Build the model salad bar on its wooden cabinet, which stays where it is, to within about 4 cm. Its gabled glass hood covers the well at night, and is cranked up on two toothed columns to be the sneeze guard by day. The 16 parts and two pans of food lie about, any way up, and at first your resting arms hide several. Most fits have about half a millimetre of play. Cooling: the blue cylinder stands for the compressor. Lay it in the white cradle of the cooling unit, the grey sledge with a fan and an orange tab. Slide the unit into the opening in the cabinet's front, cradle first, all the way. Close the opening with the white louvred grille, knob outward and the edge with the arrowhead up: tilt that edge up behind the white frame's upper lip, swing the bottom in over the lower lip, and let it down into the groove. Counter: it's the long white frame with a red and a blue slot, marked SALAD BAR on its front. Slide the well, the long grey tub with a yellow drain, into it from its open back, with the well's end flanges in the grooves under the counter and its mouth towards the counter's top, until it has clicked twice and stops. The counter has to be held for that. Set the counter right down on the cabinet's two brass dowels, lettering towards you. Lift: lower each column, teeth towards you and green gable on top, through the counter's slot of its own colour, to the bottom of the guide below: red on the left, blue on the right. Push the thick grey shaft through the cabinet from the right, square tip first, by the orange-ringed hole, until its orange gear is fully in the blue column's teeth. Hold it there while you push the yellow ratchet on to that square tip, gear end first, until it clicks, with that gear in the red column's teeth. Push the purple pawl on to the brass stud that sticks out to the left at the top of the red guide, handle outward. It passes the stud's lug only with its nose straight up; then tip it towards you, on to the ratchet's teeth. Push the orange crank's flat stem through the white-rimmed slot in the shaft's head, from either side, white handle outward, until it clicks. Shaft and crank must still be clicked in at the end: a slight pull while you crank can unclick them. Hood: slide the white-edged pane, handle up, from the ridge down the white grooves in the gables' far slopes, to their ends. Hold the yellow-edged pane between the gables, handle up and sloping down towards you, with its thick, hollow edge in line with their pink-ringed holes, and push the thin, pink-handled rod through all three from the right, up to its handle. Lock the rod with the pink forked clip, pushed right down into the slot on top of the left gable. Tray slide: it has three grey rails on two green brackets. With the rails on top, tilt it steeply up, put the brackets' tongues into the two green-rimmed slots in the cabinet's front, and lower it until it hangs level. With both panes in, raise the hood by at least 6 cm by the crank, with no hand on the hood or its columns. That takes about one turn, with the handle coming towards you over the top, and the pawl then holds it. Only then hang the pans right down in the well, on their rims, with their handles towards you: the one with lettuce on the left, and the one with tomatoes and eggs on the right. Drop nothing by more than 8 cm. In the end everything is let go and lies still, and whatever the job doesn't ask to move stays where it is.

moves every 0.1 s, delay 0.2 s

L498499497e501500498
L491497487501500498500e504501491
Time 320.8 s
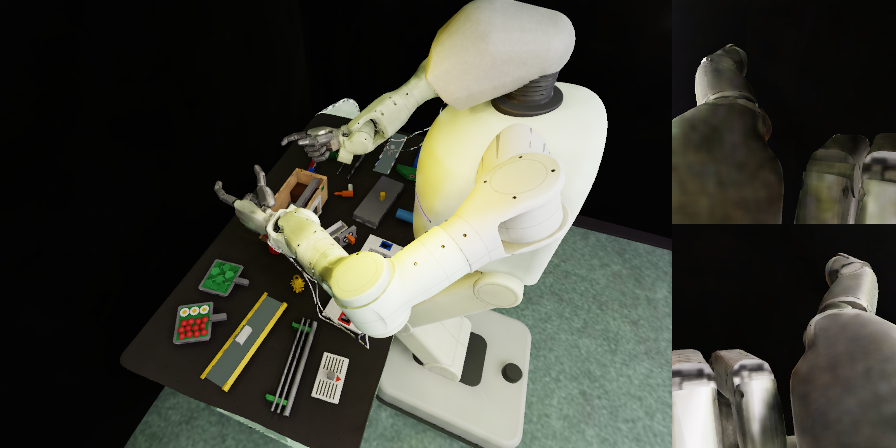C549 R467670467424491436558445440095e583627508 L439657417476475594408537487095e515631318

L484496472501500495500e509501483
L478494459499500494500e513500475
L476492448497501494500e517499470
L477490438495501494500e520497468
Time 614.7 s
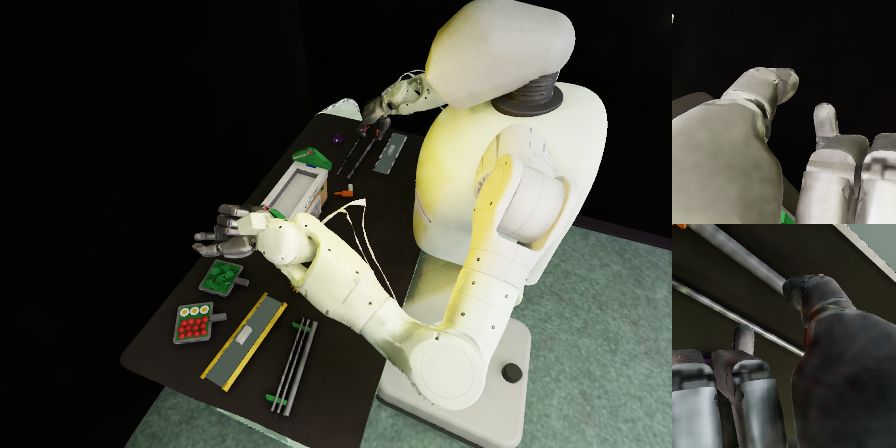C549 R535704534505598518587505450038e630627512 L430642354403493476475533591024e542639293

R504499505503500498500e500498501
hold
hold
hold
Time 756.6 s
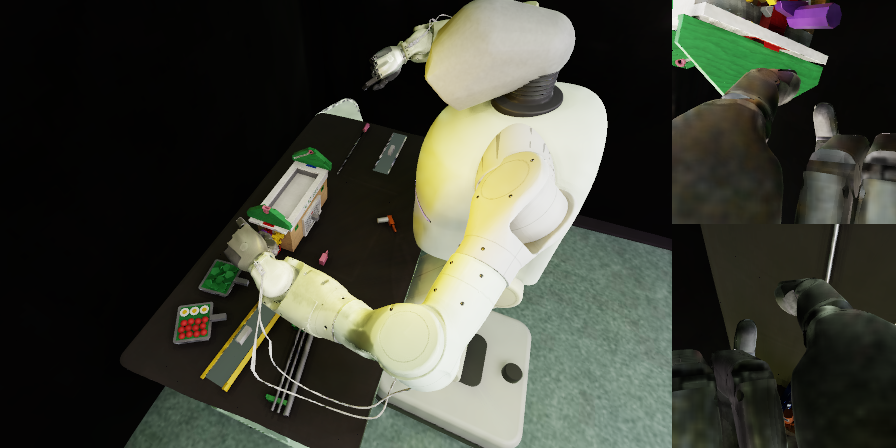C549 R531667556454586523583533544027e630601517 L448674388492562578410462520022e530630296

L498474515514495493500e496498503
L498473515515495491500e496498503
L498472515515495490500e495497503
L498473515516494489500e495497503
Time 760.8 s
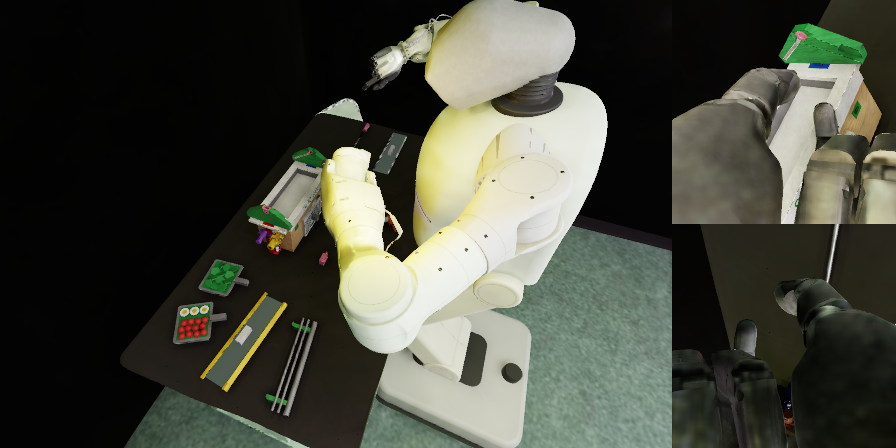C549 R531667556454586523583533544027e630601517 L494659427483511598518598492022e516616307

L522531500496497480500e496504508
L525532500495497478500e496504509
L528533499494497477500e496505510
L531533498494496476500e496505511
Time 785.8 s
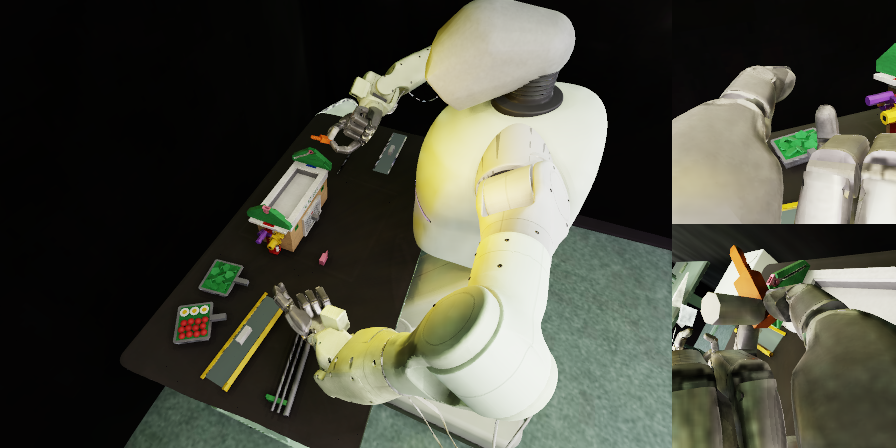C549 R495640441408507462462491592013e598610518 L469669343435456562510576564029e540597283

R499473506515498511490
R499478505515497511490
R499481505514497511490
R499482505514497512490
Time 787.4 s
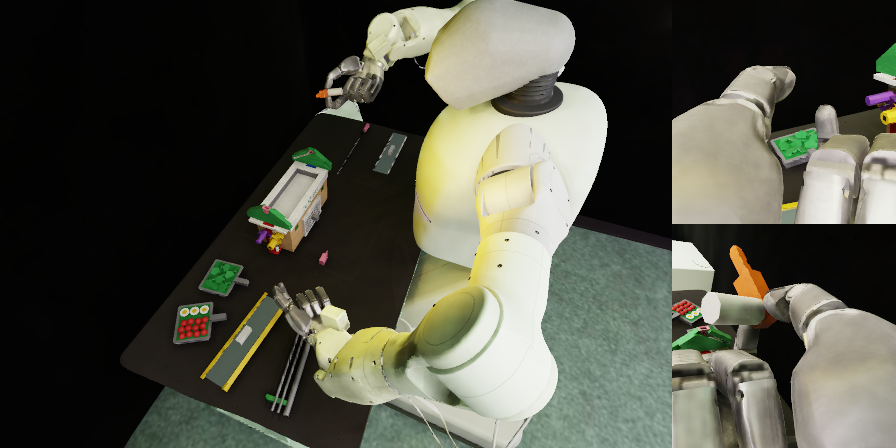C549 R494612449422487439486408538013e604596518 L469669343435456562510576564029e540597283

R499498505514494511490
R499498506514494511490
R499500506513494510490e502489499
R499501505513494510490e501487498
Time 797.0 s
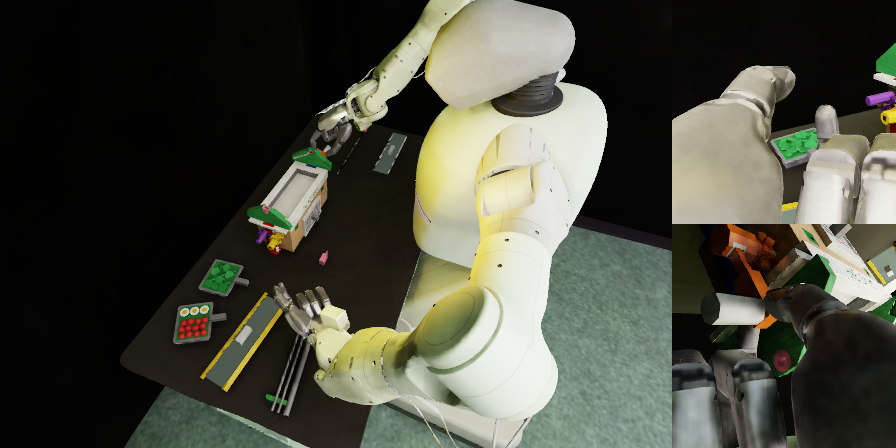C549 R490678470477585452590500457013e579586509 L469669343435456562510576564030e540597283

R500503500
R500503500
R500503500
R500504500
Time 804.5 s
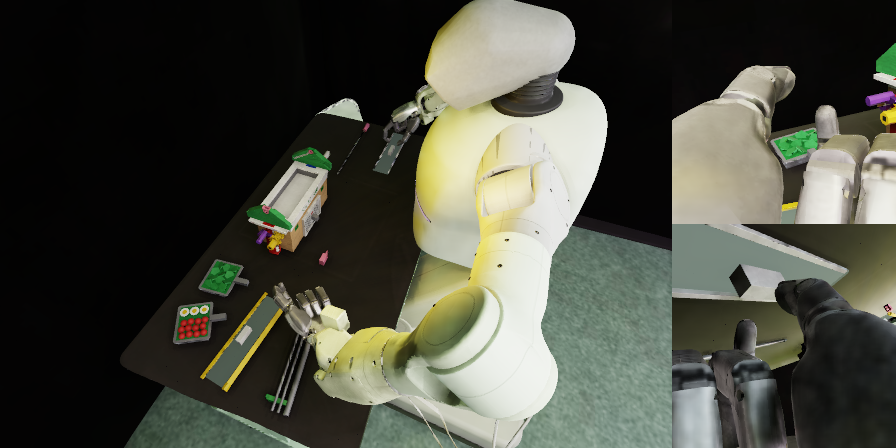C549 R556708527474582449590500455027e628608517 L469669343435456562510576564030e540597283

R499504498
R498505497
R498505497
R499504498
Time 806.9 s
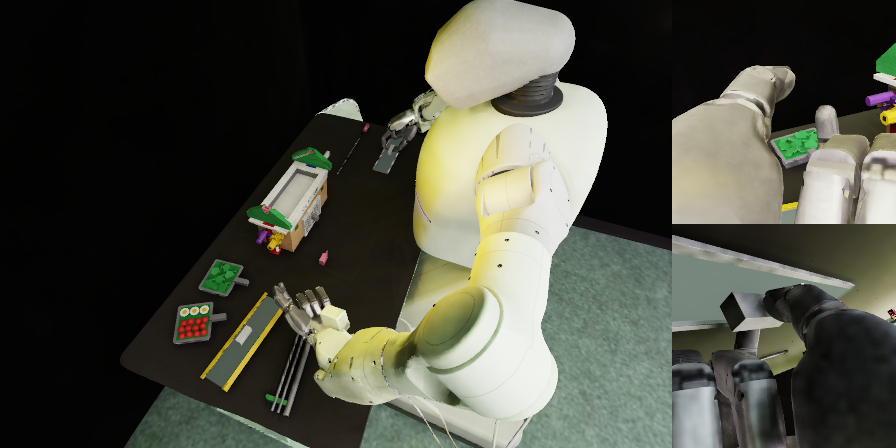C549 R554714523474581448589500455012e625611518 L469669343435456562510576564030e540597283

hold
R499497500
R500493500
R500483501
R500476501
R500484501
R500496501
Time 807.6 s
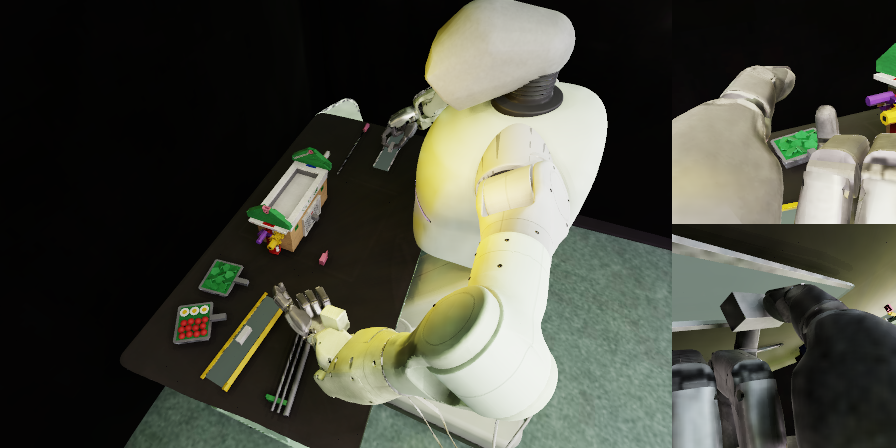C549 R553709522474581448589500455012e627609517 L469669343435456562510576564030e540597283

hold
hold
R495498500500501500490e499500500
R479495500498505501490e494502501
R459489500495509502490e487505503
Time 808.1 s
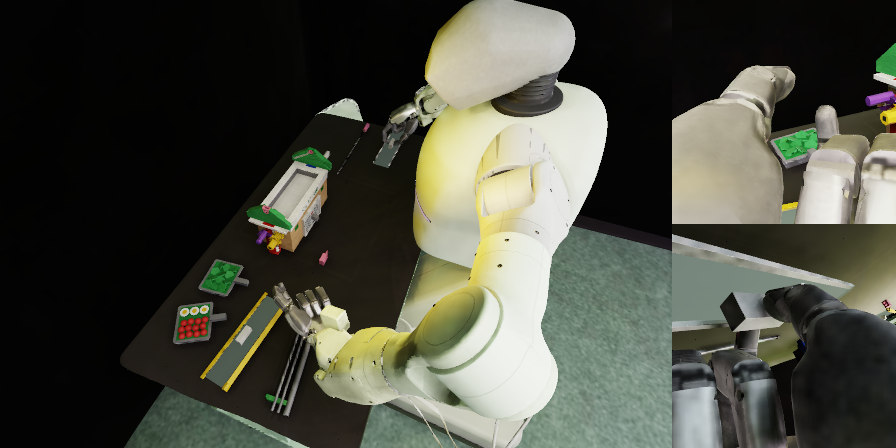C549 R553707523474581448589500455012e629607517 L469669343435456562510576564030e540597283

R442483497492512502490e481507503
R430477493489514502490e475506504
R424470486486515500490e469504503
R421463478485514498490e465500503
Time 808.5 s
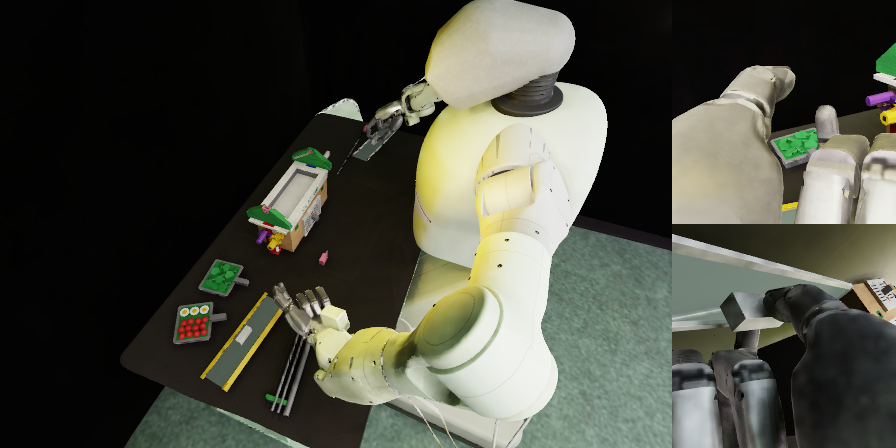C549 R534701522464576446581497441012e623609518 L469669343435456562510576564030e540597283

R423457469483511496490e462497501
R428452459482507494490e459492499
R437448449483503491490e459487497
R449445441485499489490e461482495
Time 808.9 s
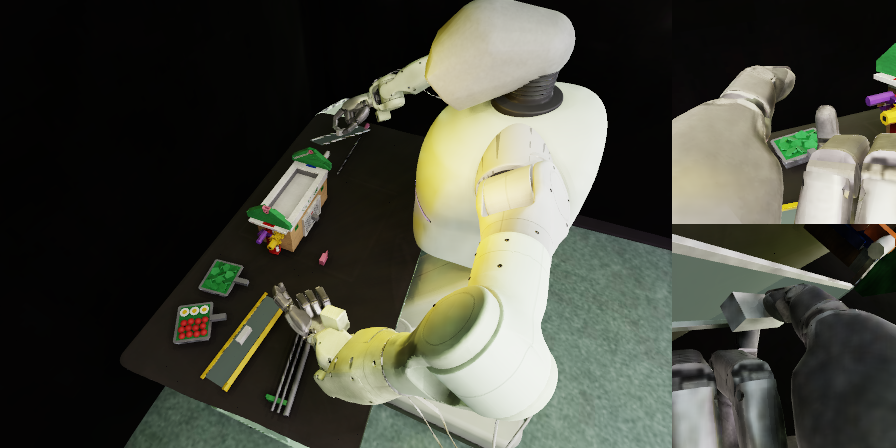C549 R501685511456563437567477430012e608608519 L469669343435456562510576564030e540597283

R462445437488496488490e463478492
R475447436490493487490e467475491
R486451440493492487490e471475489
R495457447496491489490e477476489
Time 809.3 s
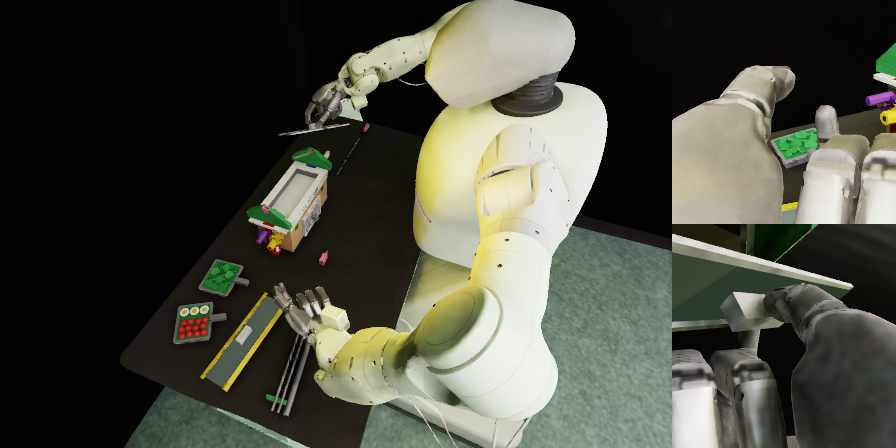C549 R482662486468555423561451438012e592601516 L469669343435456562510576564030e540597283

R500465456498491491490e482479490
R503475468499493493490e487484492
R503486481500496496490e493491495
R501495493e498497498
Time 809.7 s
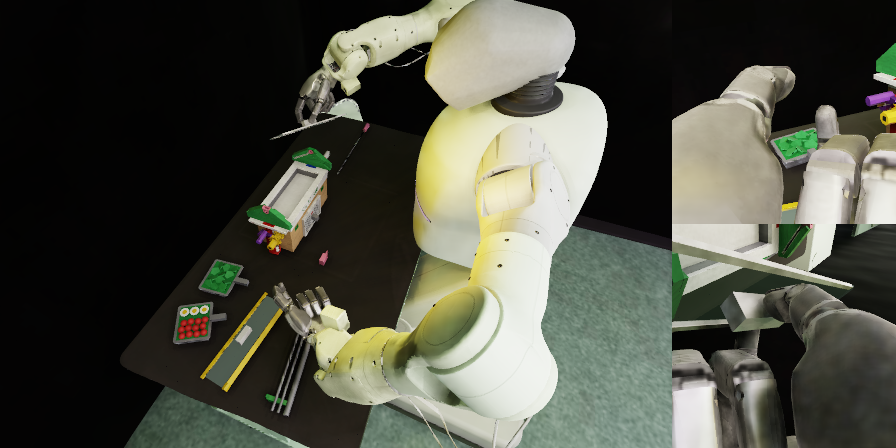C549 R480645465486554417559437449012e583592512 L469669343435456562510576564030e540597283

hold
hold
hold
hold
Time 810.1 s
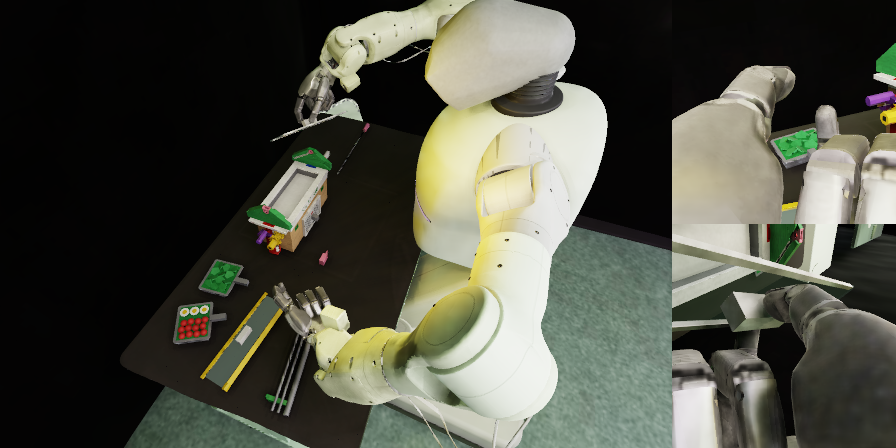C549 R481643462489555417559436450012e580590511 L469669343435456562510576564030e540597283

R499503492501498500490e495499497
R496511472504494499490e481495489
R493520449508488499490e465492478
R495526435511484499490e457490469
R499528435512484500490e458490464
R502525445511486501490e467491467
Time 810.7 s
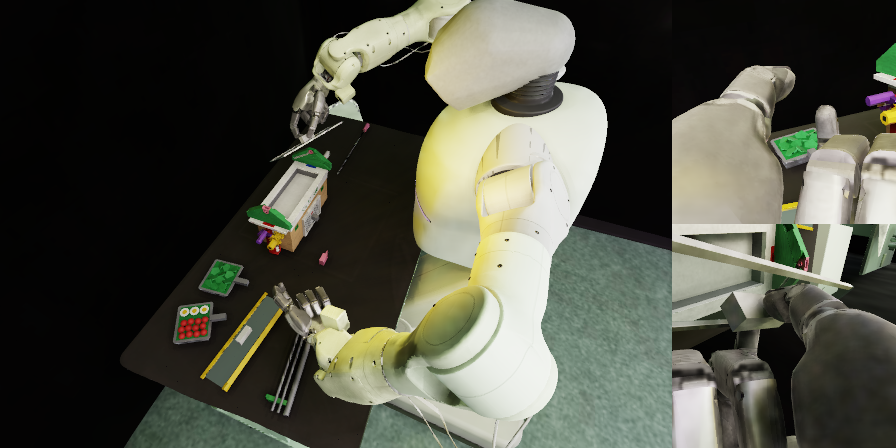C549 R479649447500562421564439453012e572588505 L469669343435456562510576564030e540597283

R502516465507491501490e479495477
R501506487503496500490e492498491
hold
hold
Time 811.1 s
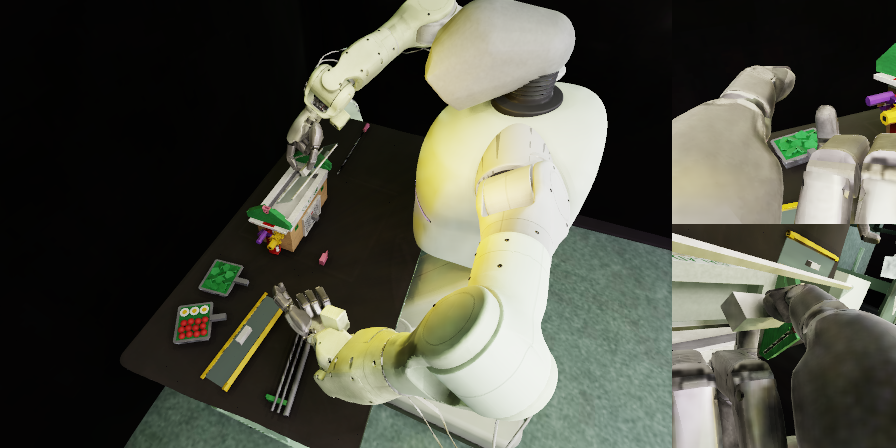C549 R480658428513571431572445457012e560585493 L469669343435456562510576564030e540597283

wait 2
R499501500
R497502500499500500490
R497503501
R498503501e496488491
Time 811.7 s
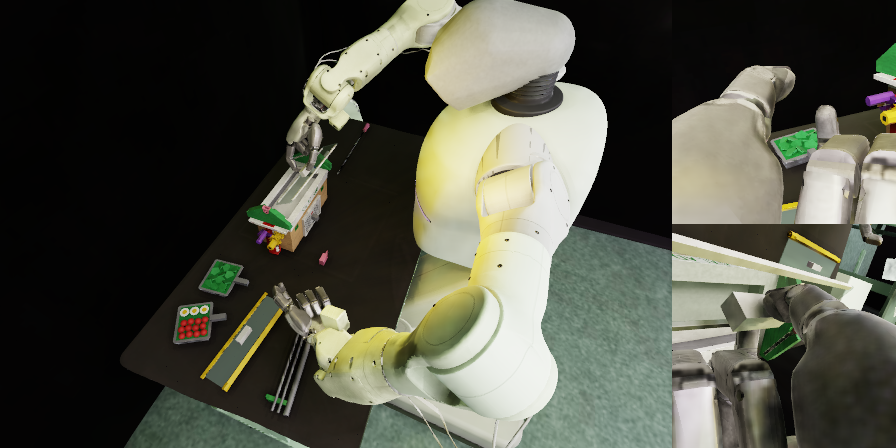C549 R479658428513572431572446457012e559584493 L469669343435456562510576564030e540597283

R498503500499499500490e496485489
R496501500
R498501500
R499501501
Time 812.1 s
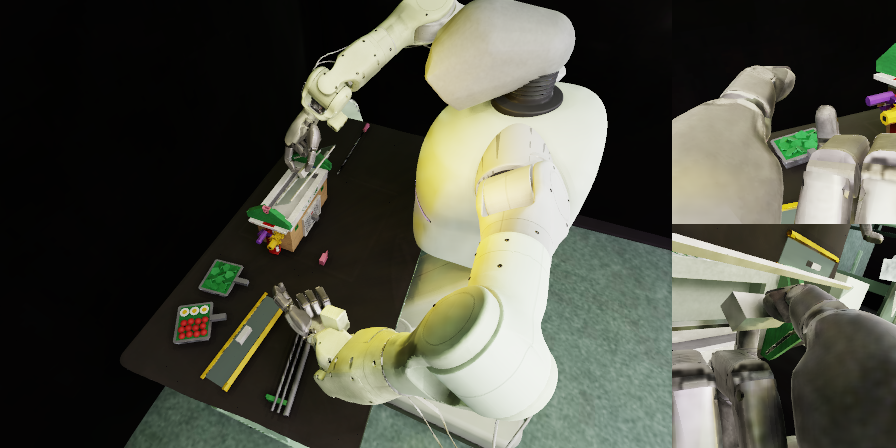C549 R478660429513571431572445458012e558582490 L469669343435456562510576564030e540597283

R498502501e498493493
R498502501e497492491
R497501500
R497502501
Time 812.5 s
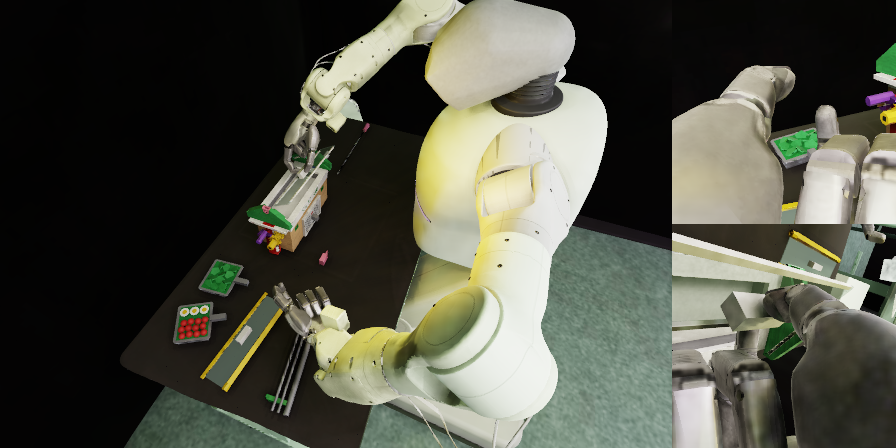C549 R478660429514571431572445458012e557581488 L469669343435456562510576564030e540597283

R497502501
R498502501
R499502500e498495494
Re498495494
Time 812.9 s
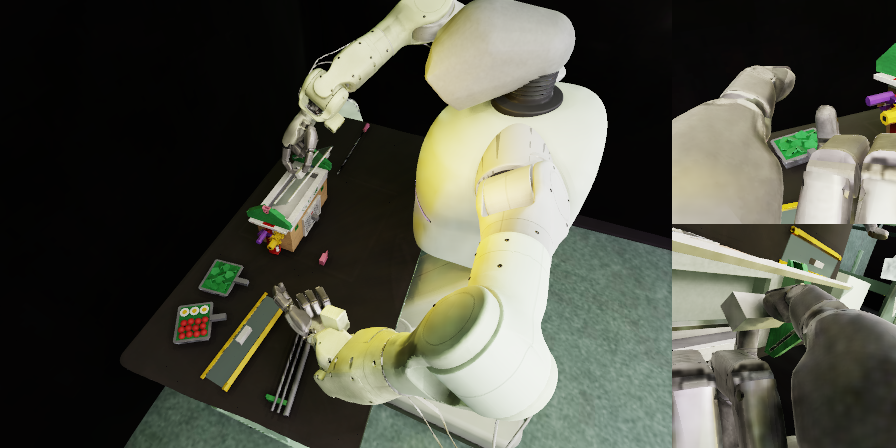C549 R477661429514571431572445458012e556580487 L469669343435456562510576564030e540597283

hold
hold
hold
R499499499
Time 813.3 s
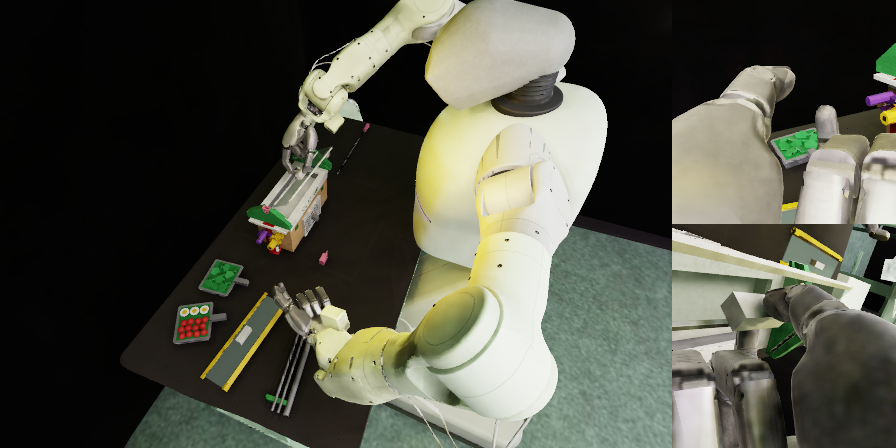C549 R476662429514571431572445458012e556579486 L469669343435456562510576564030e540597283

R498499498
R498500497
R499501497
R499500498
R499500498
R499500497
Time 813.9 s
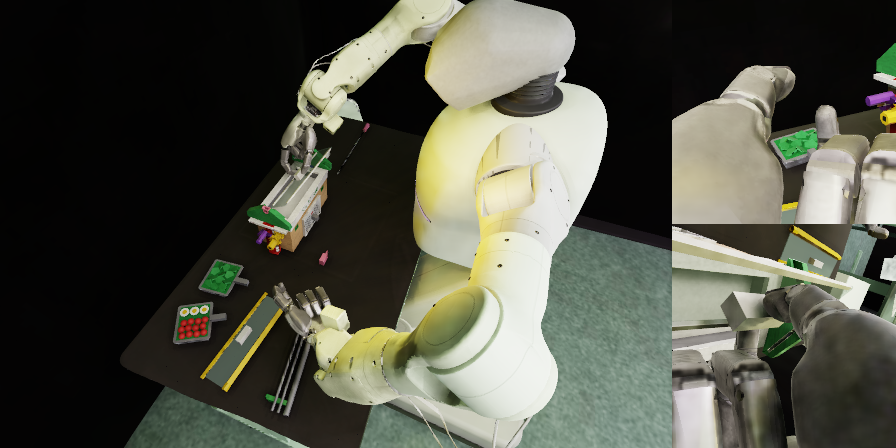C549 R476661428514571431572445458012e555580485 L469669343435456562510576564030e540597283

R500500500
hold
R500500500
hold
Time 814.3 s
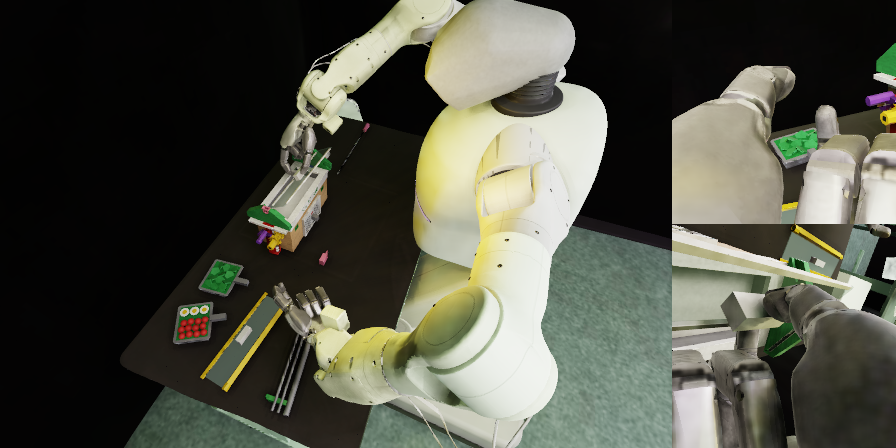C549 R475662428514571431572445458012e555580485 L469669343435456562510576564030e540597283

hold
R500501501
R499501502499499500490
R499501502499498500490
R499502502
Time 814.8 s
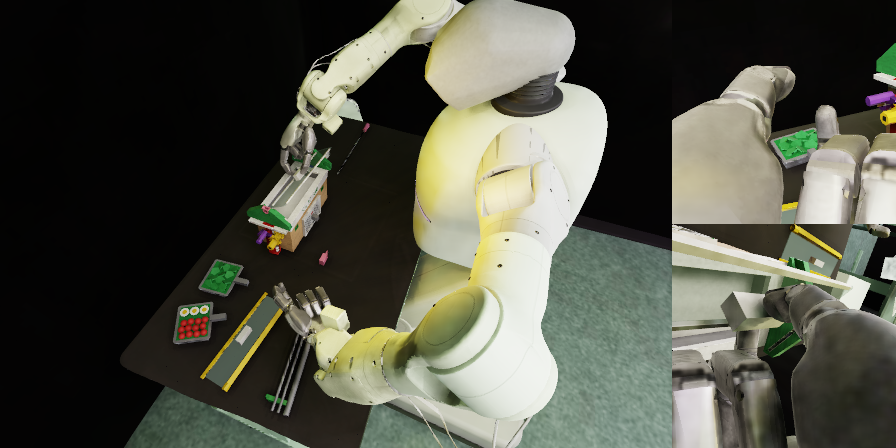C549 R475662429514570430572445458012e555580485 L469669343435456562510576564030e540597283

R498502502499499500490
R498502501499498501490
R498502501
R498502501
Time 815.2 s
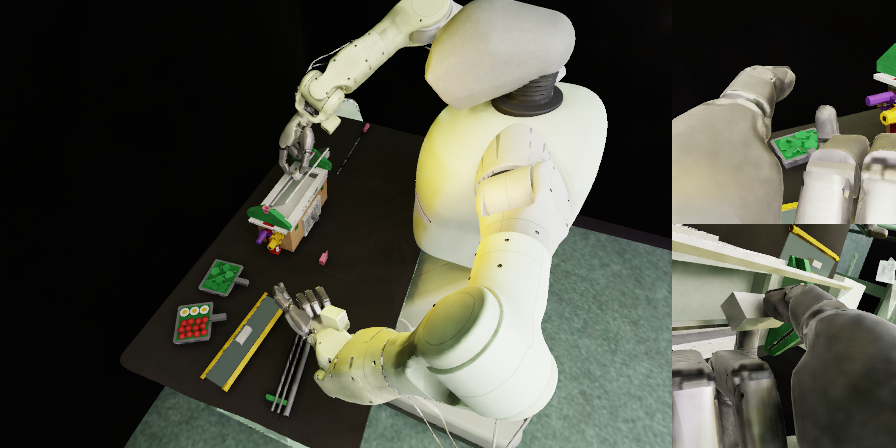C549 R474662430515570430573445461012e554581485 L469669343435456562510576564030e540597283

R498502501500499500490
R498502502
R498503502499499500490
hold
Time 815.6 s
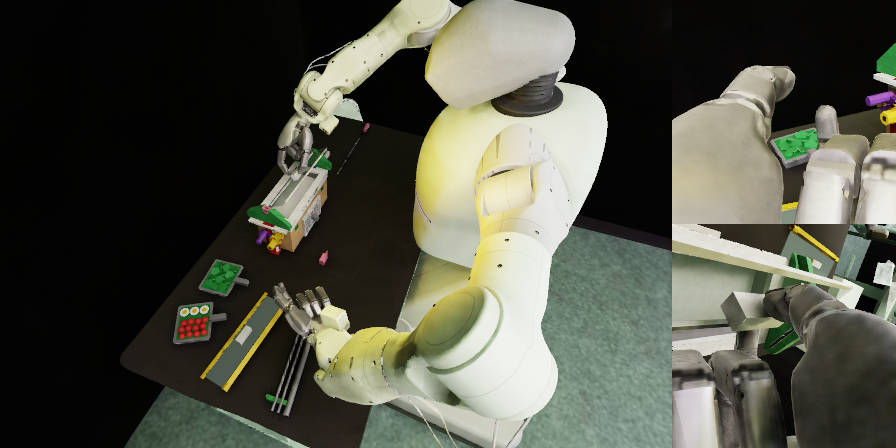C549 R473663430515569430574445462012e554582485 L469669343435456562510576564030e540597283

R500501500
R499501501500499500490
R498502501
R498502501499499500490
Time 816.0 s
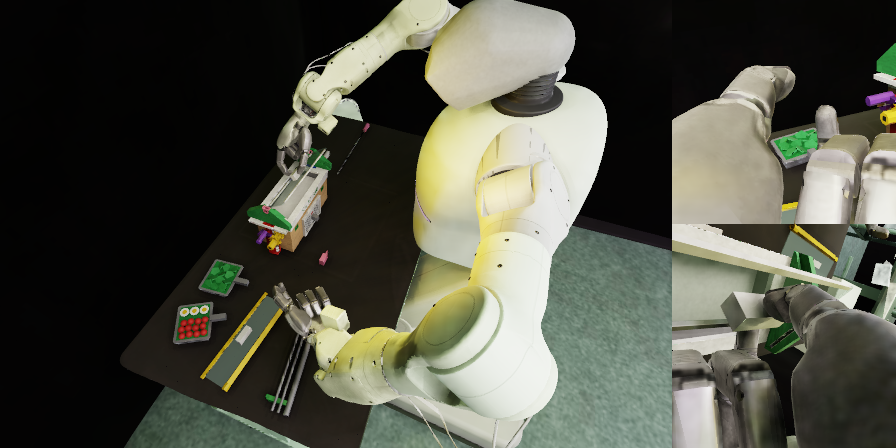C549 R473663431516569429575445463012e553583485 L469669343435456562510576564030e540597283

hold
hold
hold
hold
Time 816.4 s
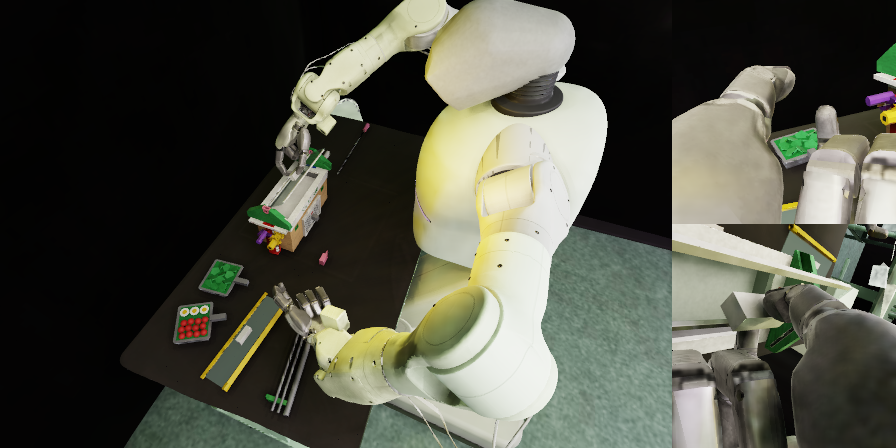C549 R472664431516568429575445464012e553584484 L469669343435456562510576564030e540597283

R499501501501499501490
R498502501502499502490
R497502501
R497502501501500502490
R498502501502500503490
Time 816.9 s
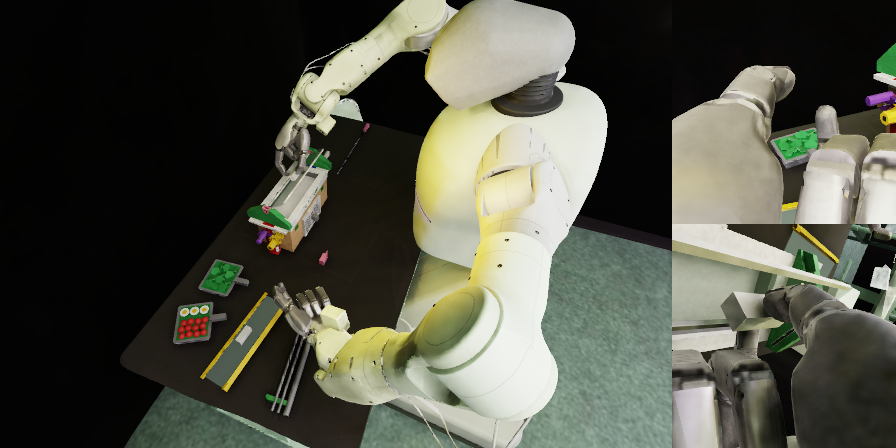C549 R471664431516569430576446464012e553584484 L469669343435456562510576564030e540597283

R498502501
R497501501
R497502501
R498502501
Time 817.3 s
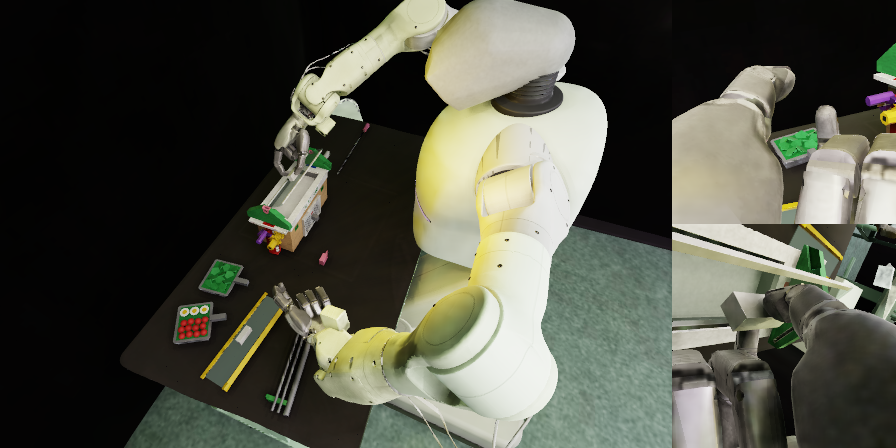C549 R470665432514571431578449463012e553584484 L469669343435456562510576564030e540597283

R498502501
R497502501
R497501501
R497501501
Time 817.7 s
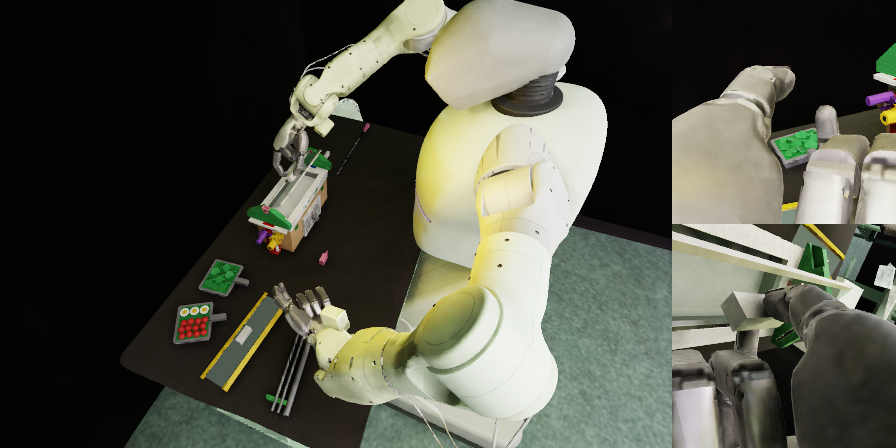C549 R470666432514571431578449463012e552585483 L469669343435456562510576564030e540597283

R497501501
R497501502
R497501502
R497502502
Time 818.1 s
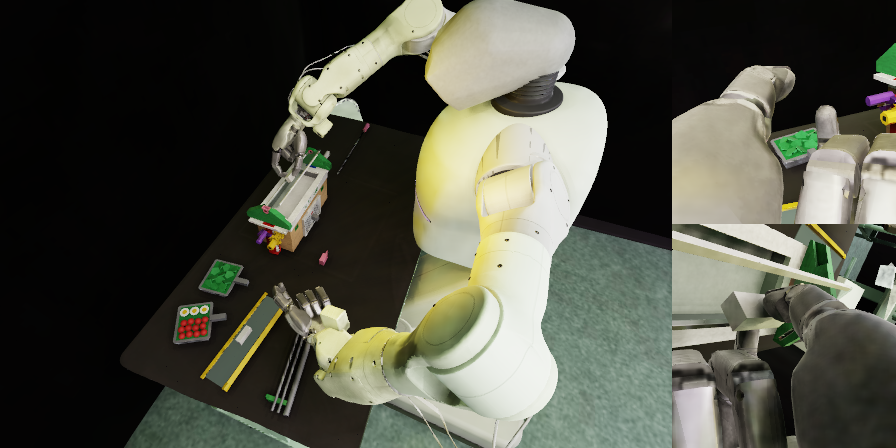C549 R469667432514571431578449463012e551586483 L469669343435456562510576564030e540597283

R497501501
R497501501
R497501501
R497501501
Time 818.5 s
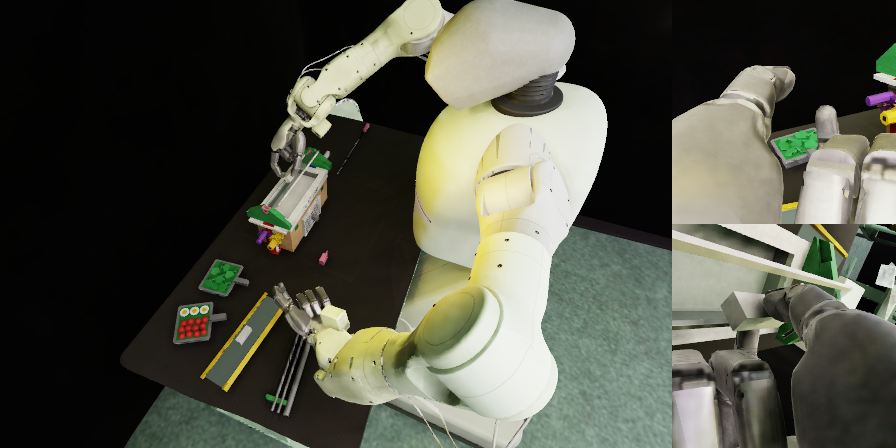C549 R468667433514571431578449463012e551587482 L469669343435456562510576564030e540597283

R497502501
R496502502
R497501502
R497501502
